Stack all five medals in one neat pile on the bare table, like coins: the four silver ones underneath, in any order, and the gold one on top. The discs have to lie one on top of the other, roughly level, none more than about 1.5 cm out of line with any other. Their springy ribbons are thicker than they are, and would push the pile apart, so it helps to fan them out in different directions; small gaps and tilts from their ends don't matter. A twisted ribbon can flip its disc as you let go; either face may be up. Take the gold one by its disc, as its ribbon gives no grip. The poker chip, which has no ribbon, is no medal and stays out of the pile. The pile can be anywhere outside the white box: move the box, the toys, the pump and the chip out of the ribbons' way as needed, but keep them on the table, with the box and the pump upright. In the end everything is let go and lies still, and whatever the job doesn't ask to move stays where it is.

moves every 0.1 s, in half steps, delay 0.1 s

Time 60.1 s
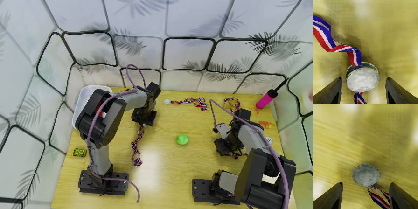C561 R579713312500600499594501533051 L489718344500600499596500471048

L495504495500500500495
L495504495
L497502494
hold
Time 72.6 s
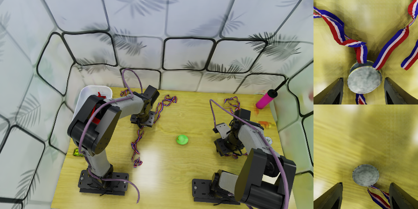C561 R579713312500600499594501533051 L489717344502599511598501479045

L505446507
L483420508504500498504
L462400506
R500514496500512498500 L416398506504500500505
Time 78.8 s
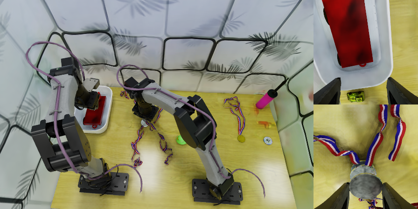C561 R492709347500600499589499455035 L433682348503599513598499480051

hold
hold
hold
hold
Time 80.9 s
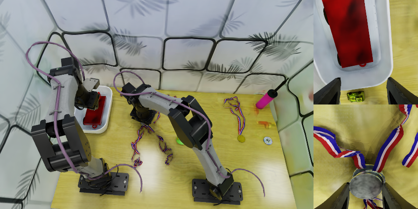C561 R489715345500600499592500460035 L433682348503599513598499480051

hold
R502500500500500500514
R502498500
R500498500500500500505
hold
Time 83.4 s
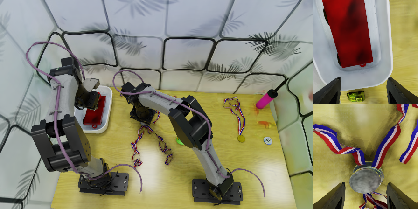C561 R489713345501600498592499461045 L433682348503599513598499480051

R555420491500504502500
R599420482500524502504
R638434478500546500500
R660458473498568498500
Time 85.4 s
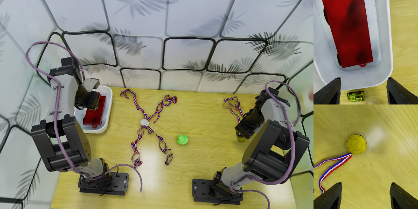C561 R603703327499600499423498436053 L433682348503599513598499480051

R522578497502514500500
R506550503504506498500
R503528508504504498500
R503516506
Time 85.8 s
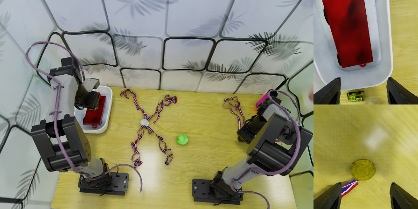C561 R605711327499600500420499439053 L433682348503599513598499480051

R500514500
R498514496
R496512496
R495512495
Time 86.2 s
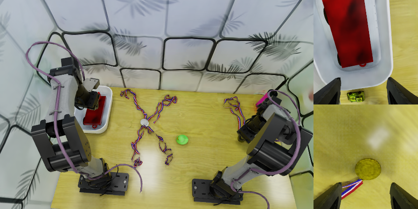C561 R606712327500600501420500440053 L433682348503599513598499480051

R496508496
R498504496
hold
hold
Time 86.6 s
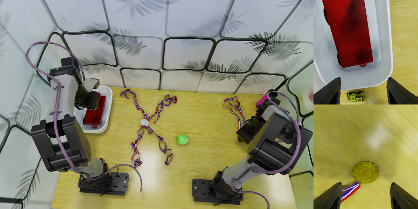C561 R605713327499600500419499441053 L433682348503599513598499480051

hold
R498516502
R498532504500498500500
R498536504
R501528506
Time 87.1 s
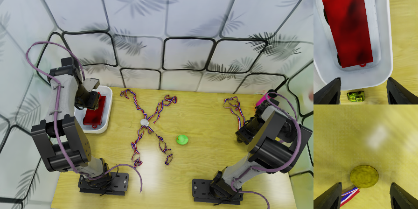C561 R605717326498600498419498441053 L433682348503599513598499480051

R503514510
R503508512
R501508508
R500508504
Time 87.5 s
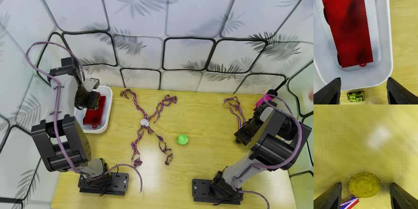C561 R605719327499600500419499441053 L433682348503599513598499480051

R498506504
R498506504
R498506504
R498506504
R498506504
R498506504
R498506504
R498506502
R498506504
R498506504
R498506504
R498506504
R498506504
R498506502502498500487
R498506504502498500487
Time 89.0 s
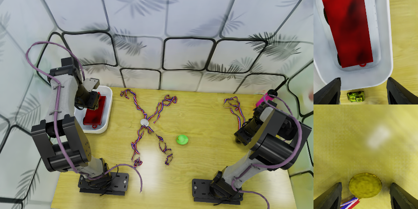C561 R606719327500600500419500441048 L433682348503599513598499480051

R496506500500498502482
R498506500500498502488
R498504500500498500494
R498504500500498500495
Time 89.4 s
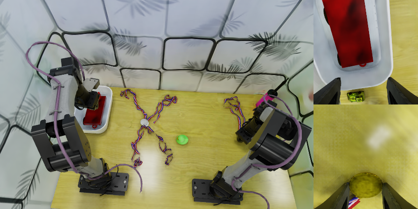C561 R606719327500600500419500441035 L433682348503599513598499480051

R488488501500494500494
R480474502500492500504
R441454509500474502500
R407434513500458502500
R377426515500438502500
R364430512500428502500
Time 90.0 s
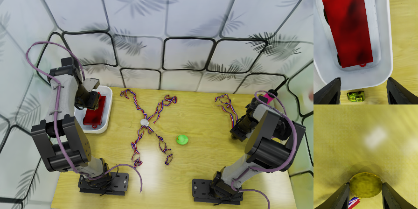C561 R593713331500600501433501426035 L433682348503599513598499480051

R358444505496416502500
R357454503496410500500
R362458504496404500500
R368456511500400500500
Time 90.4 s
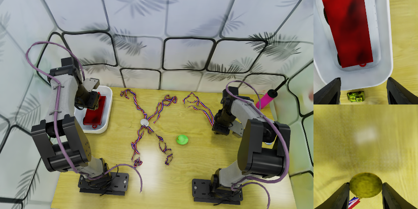C561 R568709333499600499475498403035 L433682348503599513598499480051

R374454521502398502500
R374458525502398502500
R374466523500396500500
R373470519500396500500
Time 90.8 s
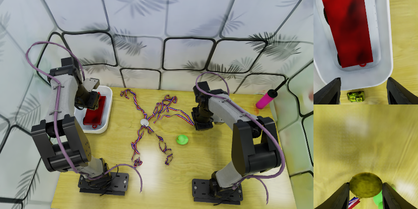C561 R543705337499600500536500407035 L433682348503599513598499480051

R369472519500394500500
R366472522500394500500
R362474524500396500500
R362476522500400500500
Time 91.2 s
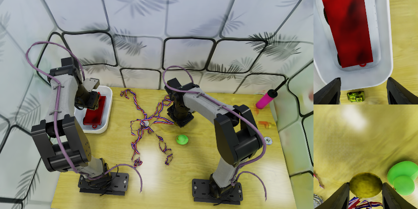C561 R522704341499600499575500434035 L433682348503599513598499480051

R363480520500408500500
R365486520500416498500
R379496516498440498500
R393504515498462498500
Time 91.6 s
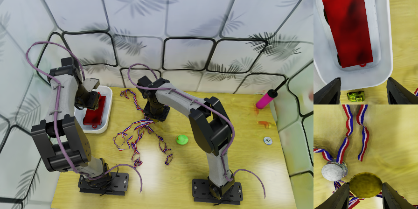C561 R497705345499600500596501472035 L433682348503599513598499480051

R432510508498482498500
R460514505498492498500
R486502502
R493490505
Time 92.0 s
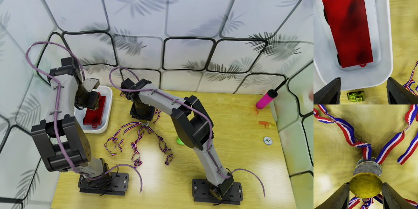C561 R488711346501600498598499479035 L433682348503599513598499480051

R495480505
R495476505
R495476505
R495476505
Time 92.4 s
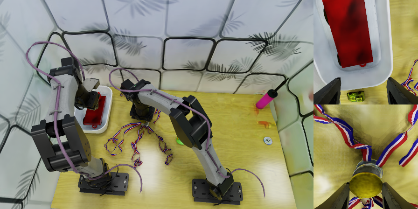C561 R488711346501600498598499479035 L433682348503599513598499480051

R495480505
R498486500
R500490500
R500492500
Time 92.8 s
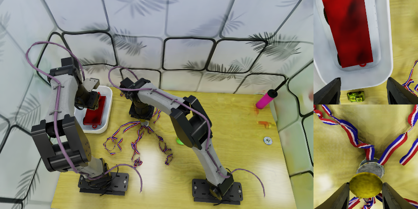C561 R488709346501600498598499479035 L433682348503599513598499480051

R498492500
R498494502
R498494502
R498494502
R498494502
R498494502
R498494502
R498494502
R498494502
R498494502
R498496502
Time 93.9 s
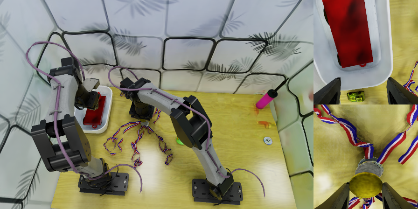C561 R488709346500600498598499480035 L433682348503599513598499480051

hold
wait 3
R502518502500504500500
R507534505500510500500
R506542503500510500500
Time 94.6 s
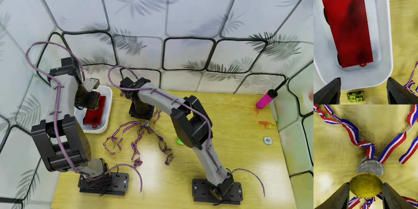C561 R487709347499600499598500480035 L433682348503599513598499480051

R508546501500508498500
R506538499500506498500
R506534501498506498500
R508530499498506496500
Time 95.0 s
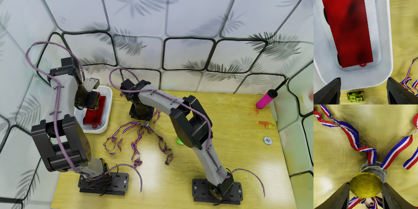C561 R487711347498600500598502479035 L433682348503599513598499480051

R508528497498506496500
R509528495496506496500
R511528495495506495500
R511528495495506495500
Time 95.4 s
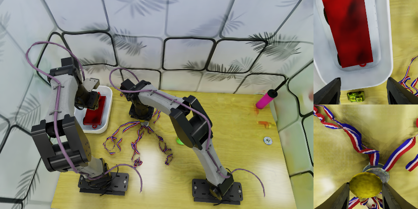C561 R487711347498600501598502479035 L433682348503599513598499480051

R511526495495504495500
R511526495495504495500
R507522495496502496500
R506520497
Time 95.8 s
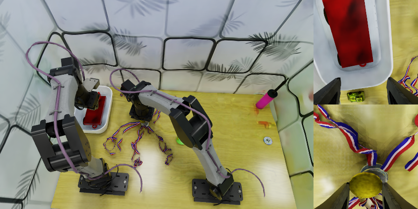C561 R487713347499600500597501477035 L433682348503599513598499480051

R504516498
R504508500
hold
hold
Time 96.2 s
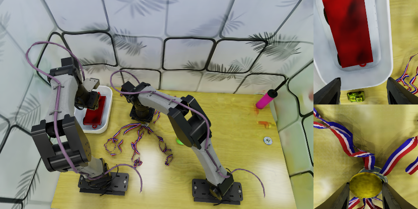C561 R488715346500600499597500477035 L433682348503599513598499480051

hold
hold
hold
R500498500500500500514
hold
